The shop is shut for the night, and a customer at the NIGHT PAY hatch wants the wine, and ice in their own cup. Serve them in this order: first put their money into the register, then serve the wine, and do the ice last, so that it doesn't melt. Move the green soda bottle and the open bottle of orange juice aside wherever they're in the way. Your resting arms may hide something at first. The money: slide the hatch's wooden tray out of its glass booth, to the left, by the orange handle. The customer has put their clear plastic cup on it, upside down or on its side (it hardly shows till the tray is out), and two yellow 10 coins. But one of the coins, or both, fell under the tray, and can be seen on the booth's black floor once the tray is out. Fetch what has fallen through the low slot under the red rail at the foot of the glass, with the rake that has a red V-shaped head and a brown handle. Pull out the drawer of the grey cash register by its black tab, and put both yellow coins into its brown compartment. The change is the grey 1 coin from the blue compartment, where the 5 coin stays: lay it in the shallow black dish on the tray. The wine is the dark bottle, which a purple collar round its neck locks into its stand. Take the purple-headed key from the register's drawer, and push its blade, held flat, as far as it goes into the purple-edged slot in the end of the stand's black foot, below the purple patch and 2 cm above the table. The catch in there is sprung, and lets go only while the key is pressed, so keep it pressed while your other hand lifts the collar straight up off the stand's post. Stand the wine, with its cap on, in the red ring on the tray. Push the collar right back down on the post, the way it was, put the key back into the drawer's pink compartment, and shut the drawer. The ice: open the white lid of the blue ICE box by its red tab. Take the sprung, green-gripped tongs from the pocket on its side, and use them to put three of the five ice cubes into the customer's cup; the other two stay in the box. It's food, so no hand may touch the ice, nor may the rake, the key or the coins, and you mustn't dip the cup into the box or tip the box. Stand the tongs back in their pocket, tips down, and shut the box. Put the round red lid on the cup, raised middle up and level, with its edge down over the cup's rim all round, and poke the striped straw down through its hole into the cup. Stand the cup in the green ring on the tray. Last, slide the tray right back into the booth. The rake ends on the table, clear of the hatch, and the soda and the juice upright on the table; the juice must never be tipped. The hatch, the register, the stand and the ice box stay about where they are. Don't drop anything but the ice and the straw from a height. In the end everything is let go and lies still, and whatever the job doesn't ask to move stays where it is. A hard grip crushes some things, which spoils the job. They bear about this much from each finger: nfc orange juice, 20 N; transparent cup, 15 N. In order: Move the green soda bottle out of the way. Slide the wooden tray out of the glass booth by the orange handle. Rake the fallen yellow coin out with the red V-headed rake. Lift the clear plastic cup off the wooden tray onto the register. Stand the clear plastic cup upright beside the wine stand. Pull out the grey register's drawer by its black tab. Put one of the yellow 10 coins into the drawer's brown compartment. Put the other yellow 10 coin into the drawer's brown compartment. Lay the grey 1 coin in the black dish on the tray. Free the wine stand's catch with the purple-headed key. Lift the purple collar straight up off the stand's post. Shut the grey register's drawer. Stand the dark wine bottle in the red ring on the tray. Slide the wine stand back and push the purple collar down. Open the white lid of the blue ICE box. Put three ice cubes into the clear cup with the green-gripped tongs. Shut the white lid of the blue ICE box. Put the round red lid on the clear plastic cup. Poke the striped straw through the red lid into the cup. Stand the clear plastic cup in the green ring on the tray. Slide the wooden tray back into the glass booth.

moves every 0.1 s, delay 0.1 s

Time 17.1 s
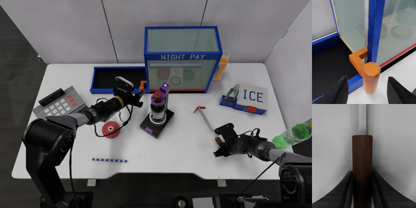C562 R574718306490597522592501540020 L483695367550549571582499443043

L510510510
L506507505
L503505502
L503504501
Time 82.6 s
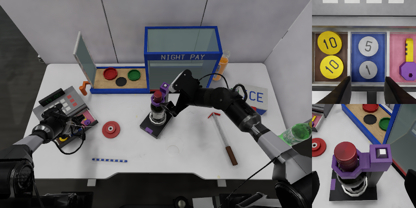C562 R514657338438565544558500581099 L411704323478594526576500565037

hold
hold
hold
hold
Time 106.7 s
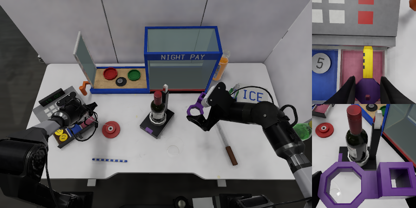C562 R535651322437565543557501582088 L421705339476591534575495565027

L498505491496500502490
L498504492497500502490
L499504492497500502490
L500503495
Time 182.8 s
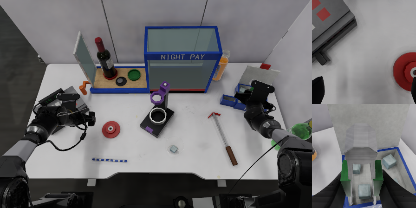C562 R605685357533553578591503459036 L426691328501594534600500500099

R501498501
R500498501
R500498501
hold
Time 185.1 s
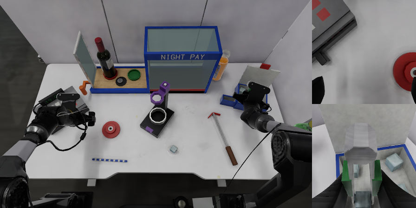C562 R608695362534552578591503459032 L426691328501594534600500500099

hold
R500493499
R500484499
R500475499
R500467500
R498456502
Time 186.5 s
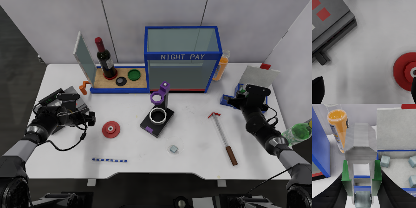C562 R586674347509551586598509484032 L426691328501594534600500500099

R426486456501472501500
R427487455501472500500
R427487454501471499500
R428487454501470499500
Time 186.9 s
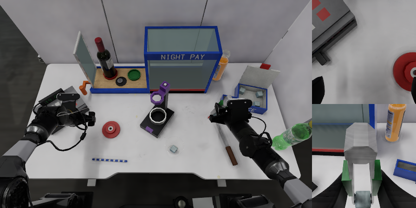C562 R561670333481550585598510516032 L426691328501594534600500500099

R428487453501469498500
R429488453501468497500
R429488452501468496500
R433490455501470495500
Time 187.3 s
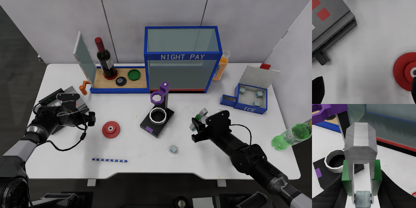C562 R537668318454551572586508550032 L426691328501594534600500500099

R437490459502473495500
R457503473501483497500
R476518486501491498500
R490514495501497500500
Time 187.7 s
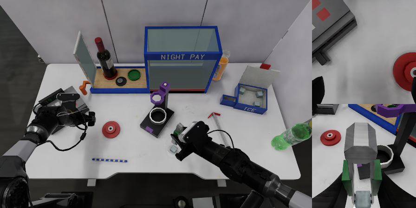C562 R519669306438554557570503572032 L426691328501594534600500500099

R494506498
R495498500
R496496500
R496496499
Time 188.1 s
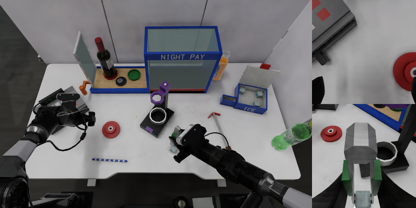C562 R518672306438554557569502572032 L426691328501594534600500500099

R496496499
R497497500
R498497500
R498497500
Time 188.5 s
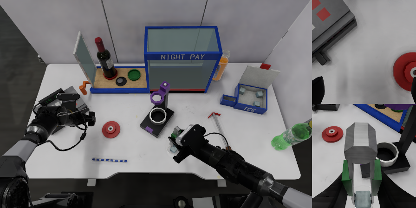C562 R517672305438554557568502573032 L426691328501594534600500500099

R499498500
R499498501
R499498501
R500498501
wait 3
R501513500
R502527499
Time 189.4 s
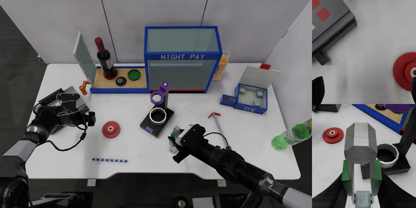C562 R517671306437553557568502573032 L426691328501594534600500500099

R502538499
R503542498
R502527498
R502513498
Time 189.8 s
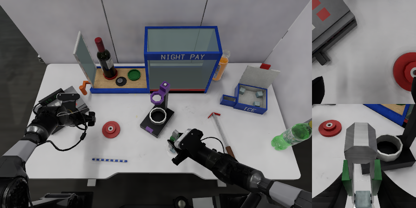C562 R517682306437553557568503573032 L426691328501594534600500500099

R502505499500500500504
R502504499
R503505498
R503506498
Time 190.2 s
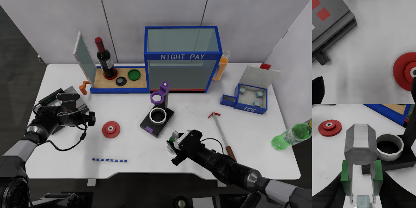C562 R517683306437552557568503573036 L426691328501594534600500500099

R503505498
R502503499
hold
hold
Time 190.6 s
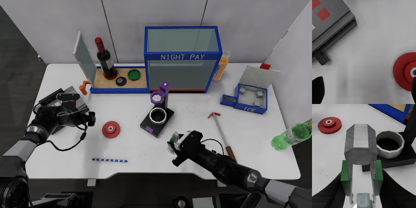C562 R517684305437553557568503573036 L426691328501594534600500500099

hold
R500485500
R500471500
R500456500
R501448501
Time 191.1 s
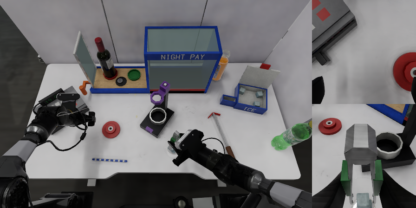C562 R518680305438554557568503573036 L426691328501594534600500500099

R525461511502508501500
R548477522504516501500
R566492530504523500500
R574502532504526499500
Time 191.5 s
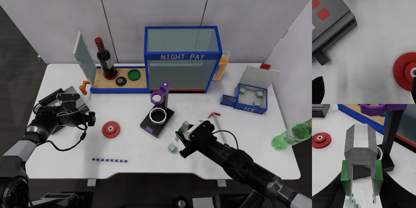C562 R527668311444551566577502564036 L426691328501594534600500500099

R577505533504528498500
R577504534505528498500
R576502535504527497500
R575502535503526497500
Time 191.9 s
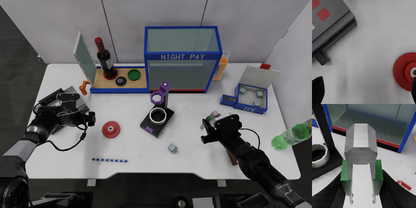C562 R554671322470550582594499535036 L426691328501594534600500500099

R575504535501525497500
R575503537501523498500
R575500538501521500500
R575500539501519501500
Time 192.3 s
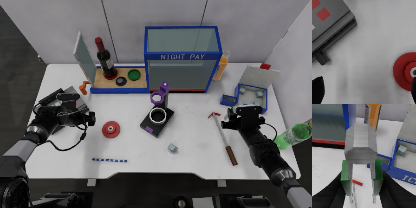C562 R580674332498551586600496505036 L426691328501594534600500500099

R574500538501515502500
R574501538501513503500
R569503536500509505500
R563505533500507505500
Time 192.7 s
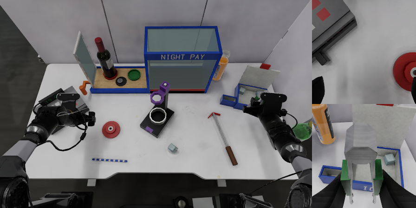C562 R606677344513552584599498485036 L426691328501594534600500500099

R542514524500503503500
R523522517
R509516510
R505504506
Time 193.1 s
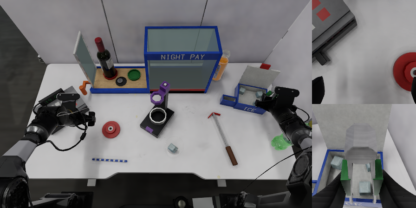C562 R619684351514555583598502482036 L426691328501594534600500500099

R504496504
R503494503
R502495503
R502495502
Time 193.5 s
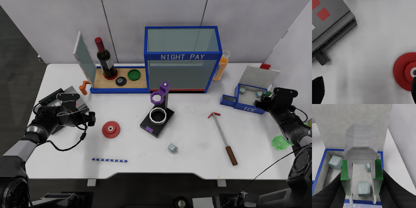C562 R620685352514554583598502482036 L426691328501594534600500500099

R502495502
R501496502
R501497502
R500498501
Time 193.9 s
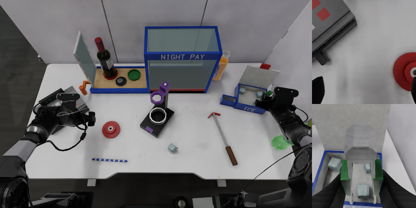C562 R620685352515553583598502482036 L426691328501594534600500500099

hold
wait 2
R501503510
R503506521
R503516519
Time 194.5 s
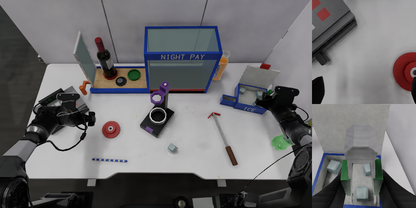C562 R621684354515552584598502481036 L426691328501594534600500500099

R501526511
R500531503
R498531501
R497522500
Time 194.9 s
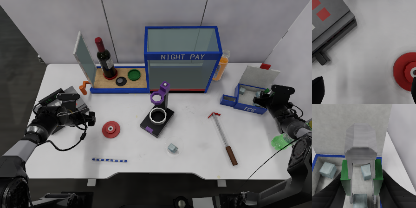C562 R623691358516553583598501481036 L426691328501594534600500500099

R496513498
R497506498
R496504498
R496504498
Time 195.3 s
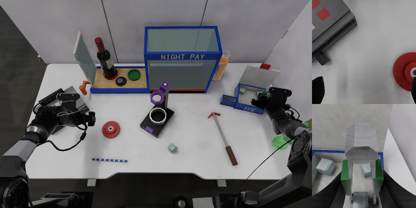C562 R623694358516553584598501481036 L426691328501594534600500500099

R496505498
R497504499500500501493
R498503499500500501493
R499502500
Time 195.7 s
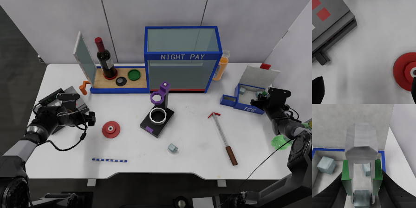C562 R622695358515553584598502481032 L426691328501594534600500500099

R499501500
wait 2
R499492499
R499483499
R499474498
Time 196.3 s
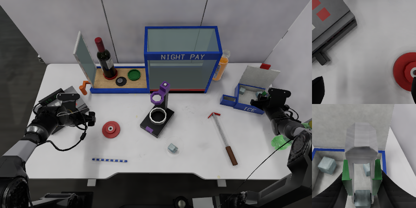C562 R622695358515553584598503481032 L426691328501594534600500500099

R500466499
R500456500
R499449500
R480455488501499497500
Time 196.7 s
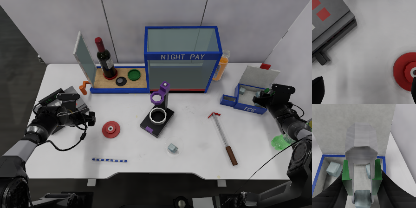C562 R620686357514554583598504481032 L426691328501594534600500500099

R462463476501497495500
R444475464501494494500
R436484458500492495500
R433488456500490496500
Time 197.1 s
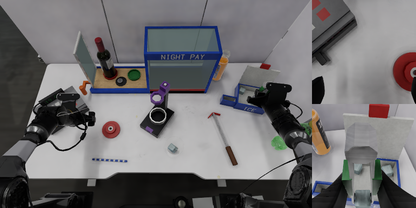C562 R605675350510552585599500488032 L426691328501594534600500500099

R433488456501488497500
R432488456502484498500
R432488456502482498500
R431488456502479499500
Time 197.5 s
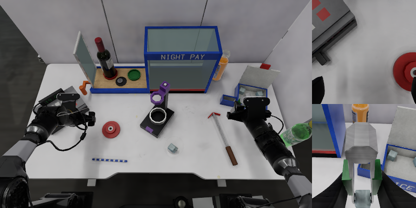C562 R580671336496551586600498505032 L426691328501594534600500500099

R431488456502477500500
R431489457502475501500
R431490456501474501500
R431490456499472501500
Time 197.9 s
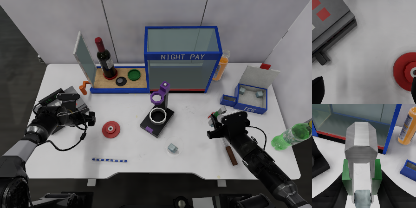C562 R554668321471549582594498534032 L426691328501594534600500500099

R431490456497471500500
R435492458495473500500
R437491461495474500500
R457506475496483500500
